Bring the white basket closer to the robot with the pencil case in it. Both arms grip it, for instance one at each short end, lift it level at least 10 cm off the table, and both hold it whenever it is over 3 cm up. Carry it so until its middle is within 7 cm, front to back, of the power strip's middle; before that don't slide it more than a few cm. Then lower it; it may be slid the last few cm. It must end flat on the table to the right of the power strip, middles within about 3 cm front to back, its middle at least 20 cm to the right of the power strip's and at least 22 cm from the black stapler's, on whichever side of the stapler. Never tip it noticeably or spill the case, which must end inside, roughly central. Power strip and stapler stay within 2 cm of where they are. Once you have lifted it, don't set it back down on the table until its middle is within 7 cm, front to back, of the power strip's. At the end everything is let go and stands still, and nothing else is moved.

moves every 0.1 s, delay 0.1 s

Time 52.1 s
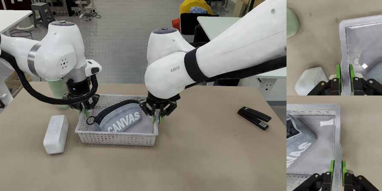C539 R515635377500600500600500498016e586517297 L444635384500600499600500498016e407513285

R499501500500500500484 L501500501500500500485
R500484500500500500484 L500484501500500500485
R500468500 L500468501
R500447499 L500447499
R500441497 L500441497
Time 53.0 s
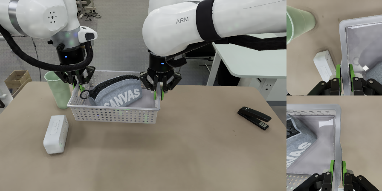C539 R515604377500600500600500498016e589512287 L444604385500600500600500498016e404510274

R500505499 L501505499
hold
R500497500 L500497501
R500498499
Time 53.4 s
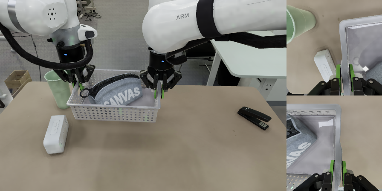C539 R515604377500600500600500498016e589512287 L444604385500600499600500498016e404510274

hold
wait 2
R504500486 L505500486
R509500472 L510500473
R512506465 L513506465
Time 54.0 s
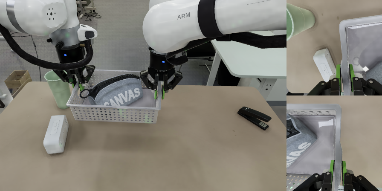C539 R516604374500600499600500498016e590512284 L445604381500600499600500498016e404510272

R511512469 L511512468
R508516476 L508515475
R505522486 L506522485
R503529492 L504528492
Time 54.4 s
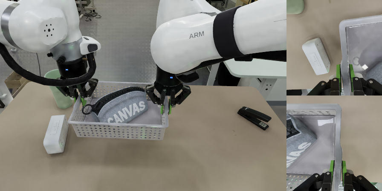C539 R520609361501600499600499498016e592509273 L449608369500600499600500498016e402509264

R502532496 L503532495
R501531499 L501531498
R500526501 L501527501
R499525502 L500526501
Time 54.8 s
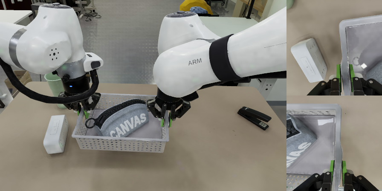C539 R521621359500600499600500498016e592509275 L450621367500600499600500498016e403509266

R500521503 L500521502
R500515502 L500515501
R500512502 L500512501
R500510502 L500511501
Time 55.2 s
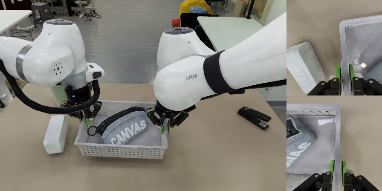C539 R521629359500600499600500498016e590510279 L450629367501600499600499498016e404510269

R499509502 L499509501
R499508502 L499508501
R499508502 L500508501
R500508502 L500508501
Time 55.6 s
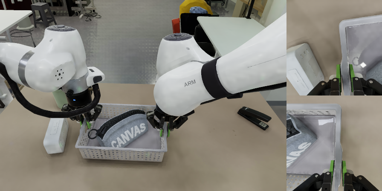C539 R521633359500600499600500498016e590511281 L450632367501600499600499498016e405510271

R500507502 L500508501
R500504502 L500505501
R500501502 L500502501
hold
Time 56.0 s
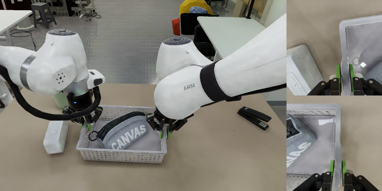C539 R521635359500600499600500498016e589511282 L450634367501600499600499498016e405510273

hold
hold
hold
hold
R500500501501500500526 L500501500500500501527
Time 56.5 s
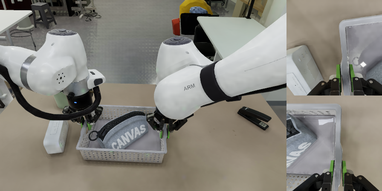C539 R521635359500600500600500498016e589511282 L450634367500600499600500498016e406510273

R500499501500500500526 L500500500500500500527
R500492500500500500526 L500493499500500500526
R502486498499500500518 L499485500500499500517
R501469498500499500510 L499467499500500500509
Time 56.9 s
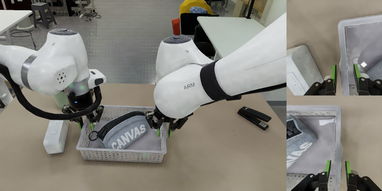C539 R520633360500600500600500498035e590511281 L450633367500600500600500499038e405510272

R501457498 L499455499
R501453498499500500518 L499452498499500500518
R502458498499500500518 L498457498499500500518
R502480499499500500516 L500479500499500500515
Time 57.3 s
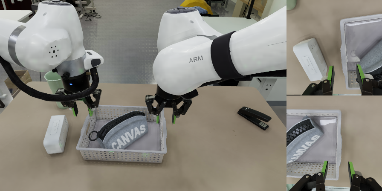C539 R520615360500600501600500498048e592509273 L450615367500600500600500499050e403509264

R501496498499500500507 L500494499500500500506
R500506498 L500504499
R500503500
hold
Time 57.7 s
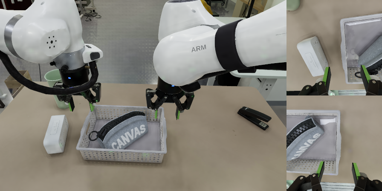C539 R521612360500600500600500498060e593509271 L450612367499600499600501499061e403509263

hold
hold
hold
hold
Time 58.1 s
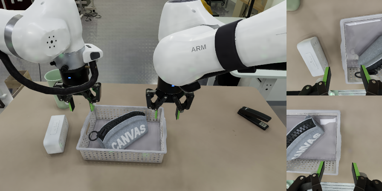C539 R521612360500600500600500498059e593509271 L450612367500600500600500499060e403509263

hold
hold
hold
hold
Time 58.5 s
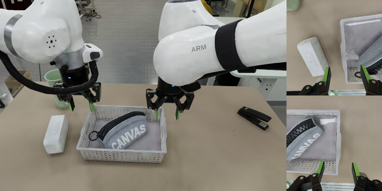C539 R521612360500600500600500498059e593509271 L450612367500600500600500499060e402509263

hold
hold
hold
hold
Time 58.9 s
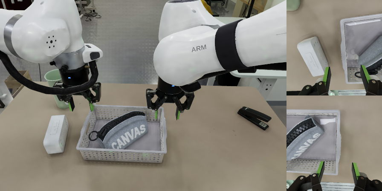C539 R521612360500600500600500498059e593509271 L450612367500600500600500499060e402509263

done
